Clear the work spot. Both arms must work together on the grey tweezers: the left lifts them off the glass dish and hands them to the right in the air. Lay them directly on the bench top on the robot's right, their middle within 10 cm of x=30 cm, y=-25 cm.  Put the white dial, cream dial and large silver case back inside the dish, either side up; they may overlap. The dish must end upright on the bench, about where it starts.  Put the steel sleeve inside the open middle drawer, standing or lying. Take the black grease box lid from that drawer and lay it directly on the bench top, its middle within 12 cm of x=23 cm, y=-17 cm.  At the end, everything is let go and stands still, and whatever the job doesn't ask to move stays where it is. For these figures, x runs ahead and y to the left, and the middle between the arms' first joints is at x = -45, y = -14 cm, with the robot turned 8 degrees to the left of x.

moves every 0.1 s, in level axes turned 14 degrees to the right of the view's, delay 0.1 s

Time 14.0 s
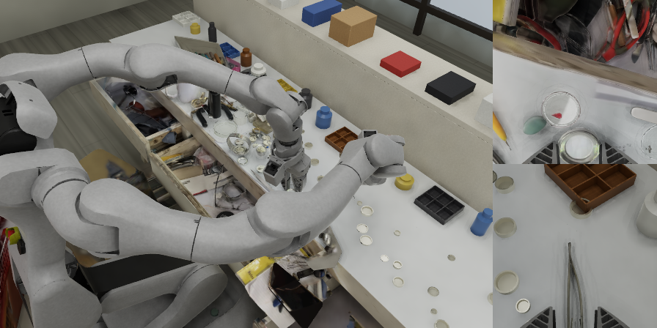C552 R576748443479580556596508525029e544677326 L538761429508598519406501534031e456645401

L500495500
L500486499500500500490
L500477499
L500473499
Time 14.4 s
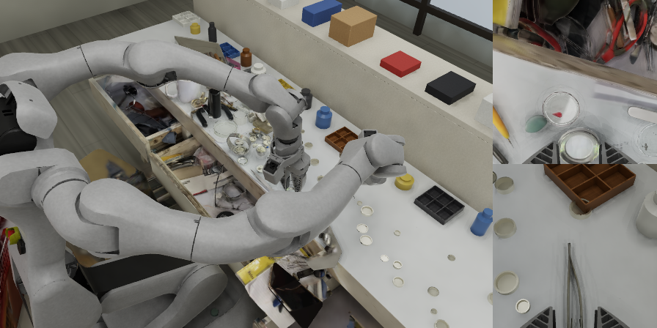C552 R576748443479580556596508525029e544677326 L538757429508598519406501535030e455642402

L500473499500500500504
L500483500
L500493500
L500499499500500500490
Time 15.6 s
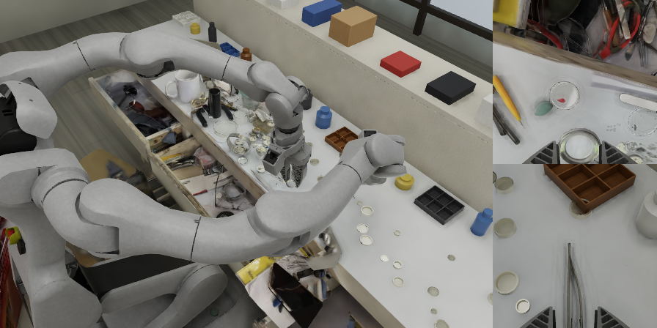C552 R575748443479581555596508525029e544676328 L537750428507598519406500534030e452635405

R463498503490493495519 L470490526500491500500
R448497504486491493519 L458486536499488500500
R438494507484489493510 L451482543499487499500
R437494508484488493500 L449481544499487499490e461465526
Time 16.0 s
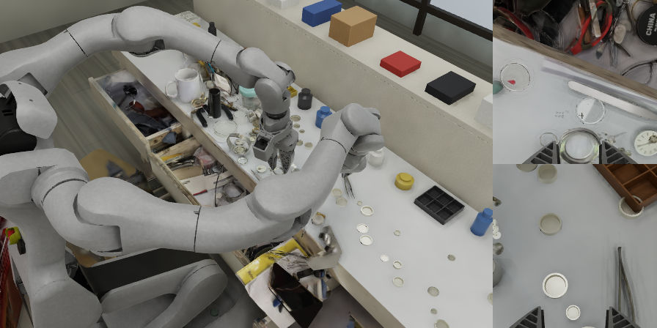C552 R557749442480591537594507534047e541671335 L522746440504598518402500521030e442627415

R446493509487490494500 L449481544499486499490e462469520
R456493508489492494500 L452478544500486499504
R473496505493495495500 L453481541499487499500
R483497505496496497500 L454483539499487499500
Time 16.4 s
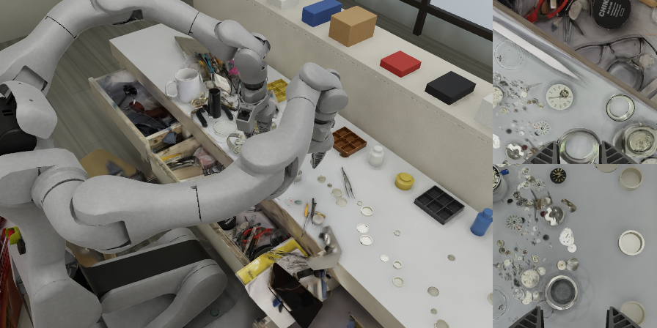C552 R538747443482596520590508543047e535665348 L501740456501599517400501502030e427617424

R495500501497498498500 L451483540499487499500
Re499490503 L449483541499487500500
R502501501e502490499 L451494540498487500500e470492509
R503497503 L453505538498487499500e475498509
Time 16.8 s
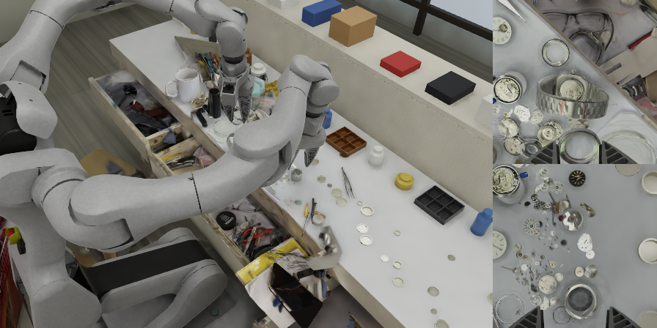C552 R536747443483597516589508544047e532662351 L483736470498599515401500486030e415613429

R502499502 L467522530499491499500
L478537521500494499500
L487544512500498500490
L493542505500499501504
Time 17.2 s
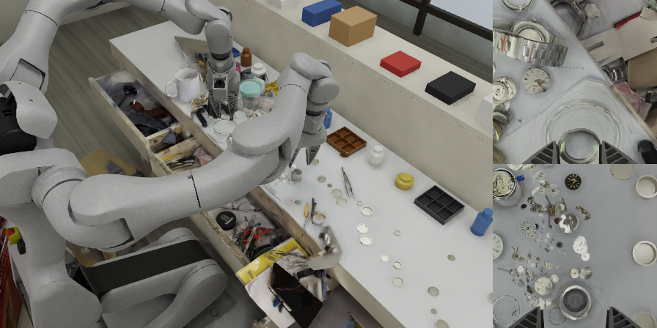C552 R537746443484597517589507544047e532661351 L471745480498599514403501475030e409616433

Re502493498 L497535503
Re502492498 L498529503
R502495503 L499520502
L498513501
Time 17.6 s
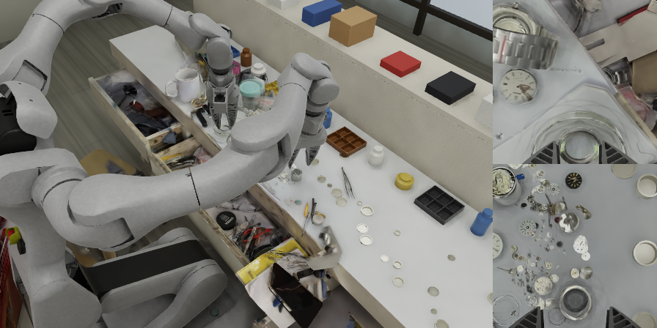C552 R537747443484597517589507545047e533659351 L470757481497599513403501474030e412622435

L499507502500500500490
L499503502
L500502501500501500504
hold
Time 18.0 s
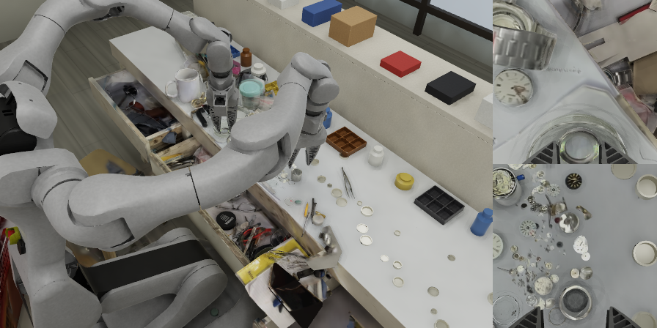C552 R537747443484597517589507545047e533659351 L470760481497599513404500474030e413624436

hold
hold
hold
hold
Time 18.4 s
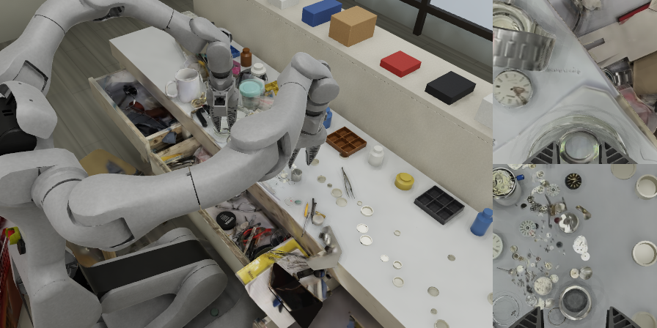C552 R537747443484597517589507545047e533659351 L470760481497599513403500474030e413624436

hold
R499508501 L500500500500500500514
R499515502 L500500500500500500508
R496525503 L500499500
R495530505 L500497500
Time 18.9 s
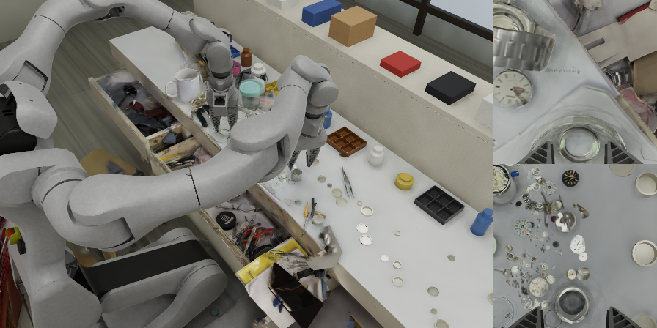C552 R537750444485597517589506544047e532661352 L470760482497599513403500474039e413624436

R494525504 L501488499
R495518503 L502480498
R497511502 L515477488496509499500
R498508502 L528476479493518499500
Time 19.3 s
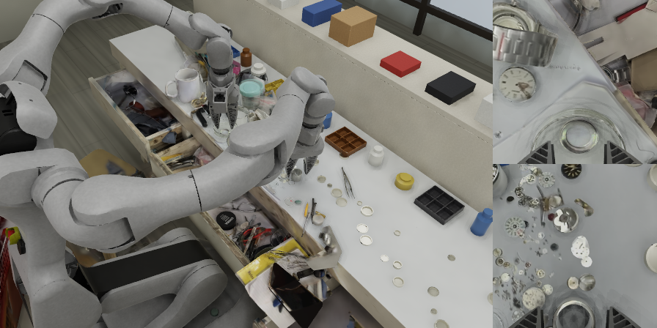C552 R536759445484597517589507544047e530666353 L471755481497599512403500477038e413622435

R499503501501500500479 L531483478492521500500
R500499501501500500479 L529490479492520500500
R500499498500501501492 L519497485494514500500
R500499498499501501494 L512499489496509501500e520508493
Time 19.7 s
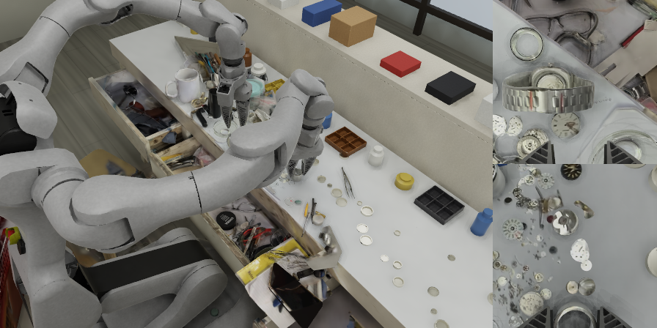C552 R536760446484597518589506545033e530667353 L483748473501600502400501505038e419625434

R499496498499501501494 L505500493498504501500e516502492
R500495499500500500494 L504499497
R501487498500500499488 L503498499
R502480497 L502498499
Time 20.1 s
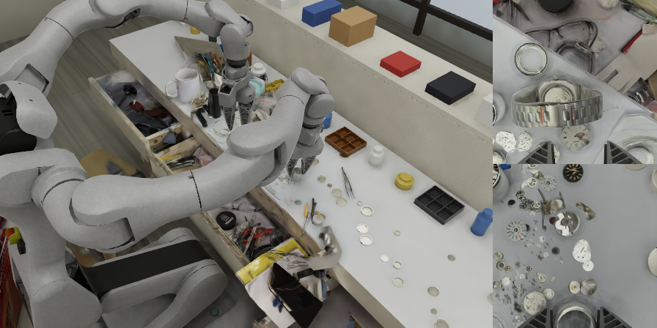C552 R535758446484597517589507545032e530666353 L484748471500600500400500509038e423626432

R502476497 L501499499
R502476497 L501499499e506496494
R501485497 Le506496494
R501495498 L503496500
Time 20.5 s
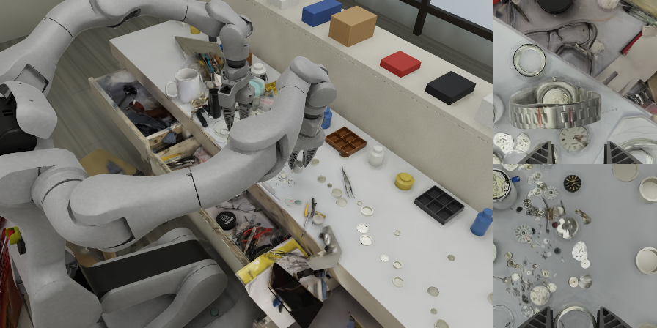C552 R536750445484597518589506545032e531661352 L484748471500600500400500508038e424626431

R500500498
L497501501
L498501500
hold
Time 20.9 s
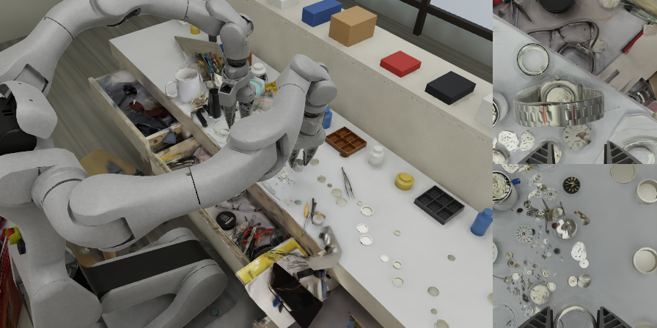C552 R536749445484597518589506545032e532660352 L484748471500600500400500509038e424625431

hold
hold
hold
hold
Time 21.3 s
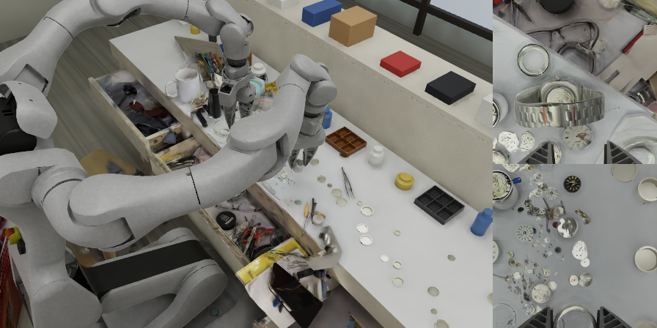C552 R536749445484597517589507544032e532660352 L485748471500600500400500509038e425625431

L500508500
L500516500
L499525501
L499530502
L498526501
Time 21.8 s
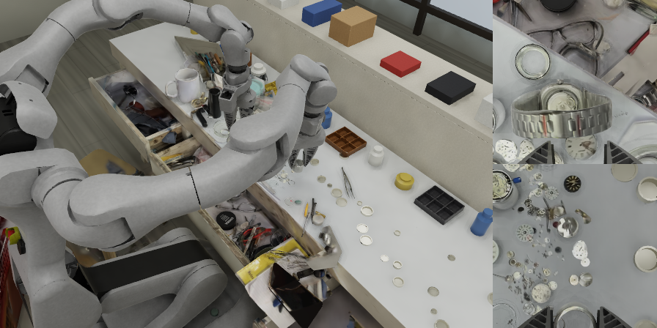C552 R536749445484597517589507544032e532660352 L485754471501600500400501509038e426628431

L498520501
L498512502
L498508502
L499504503
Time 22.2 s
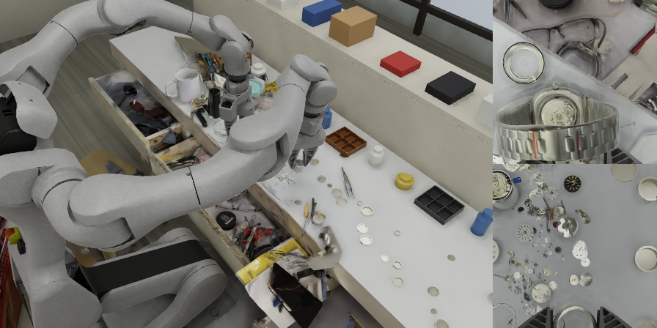C552 R536749445484597517589507544032e532660352 L485761470500600499400500509038e428632432

L499502503
L499501502
L499501501
L499501502
L499501501
L499501501500500500486
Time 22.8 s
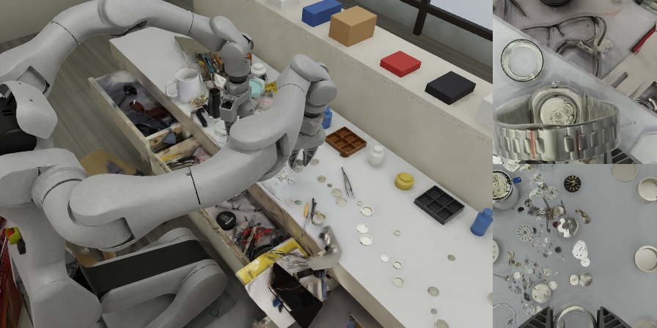C552 R536749445484597517589507544032e532660352 L485761471500600500400500509038e428632432

L499500500500500500486
L500500500500500500495
L500499501
L500497501
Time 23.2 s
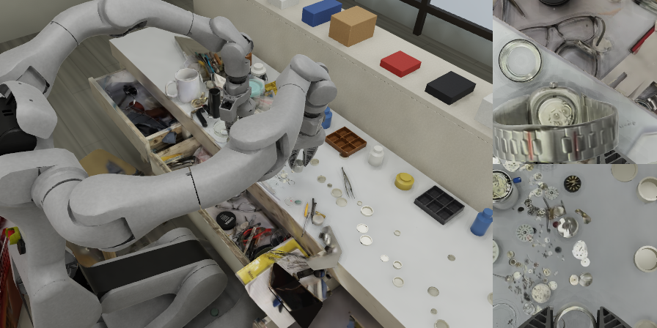C552 R536749445484597517589507544032e532660352 L485762471500600500400500509027e428632432

L500495500
L500486499500500500490
L501478498
L502473499499500499504
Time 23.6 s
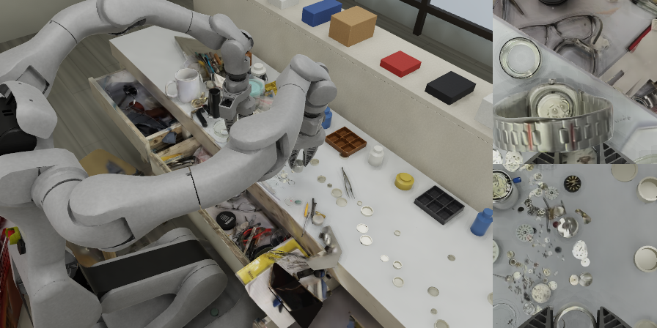C552 R536749445484597517589507544032e532660352 L484758471500600500400500509027e427630431

L501473499
L501483500e501490495
L501493499e503494495
L503497498
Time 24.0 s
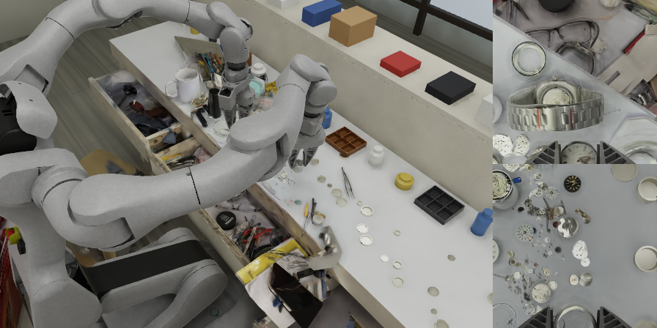C552 R536749445484597517589507544032e532660352 L484751471500600500400500508027e426626431

L503498498
L501499498
L501499498
hold
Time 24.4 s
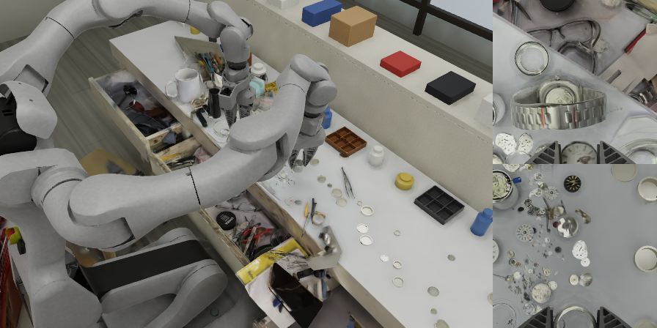C552 R536749445484597517589507544032e532660352 L485750471500600500400500508027e426626430

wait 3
R492499493 L496500504501496501500
R485498486 L492500508502492501500
R468495472 L482499518505484501500
R457494460 L476497526507477500490
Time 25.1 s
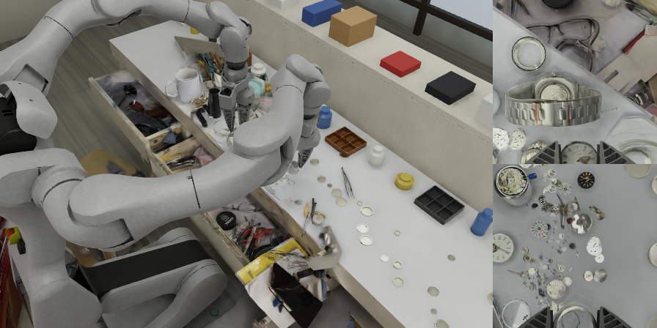C552 R529748440485597518590506544032e535660348 L481751474499600502400499497027e424623430

R447502455499502501490 L474496529508475500504
R444509457499505501490 L474496528507475501500
R437514470500509499490 L479505523506480501500
R427519475500512499490e499490501 L483514519505485500500
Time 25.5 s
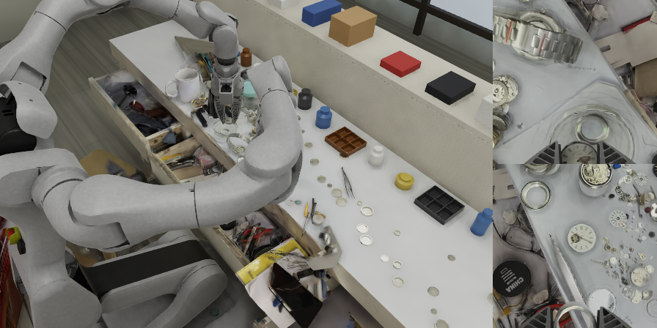C552 R511749429483597519591508541032e540660342 L471751484496599511406500465027e420619430

R417531485499517499490 L490519511502492500500
R411538498499523499490e483496525 L495521505501496501500
R411548508498528499490e472502537 L498517502
R417554515497531498490e462510545 L498511501
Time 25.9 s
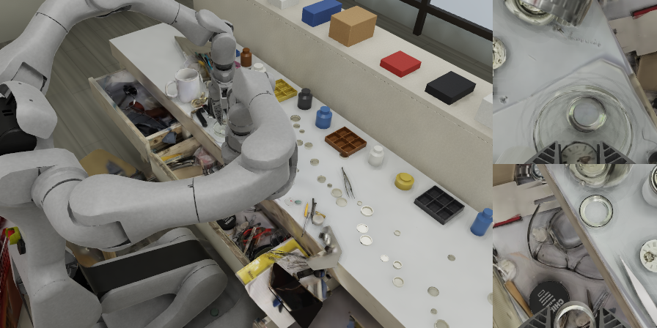C552 R488759429484596523596509527032e535661347 L469758487495599513409500458027e421622431

R427556521497531497490e453519549 L499505502
R436552525498525498490e448526544 L499503502
R449548522500516500490 L499501502
R461548518500511500490 L499501502
